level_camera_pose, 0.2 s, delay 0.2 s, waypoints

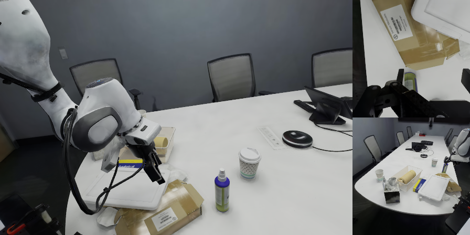R -102 442 473, 27 96 8, -19 -3 98, 80. Camera 648, -5 46 89, 99 11 0
R474611368527596508481497598080

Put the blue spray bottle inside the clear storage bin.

R492610368531594511470499595080
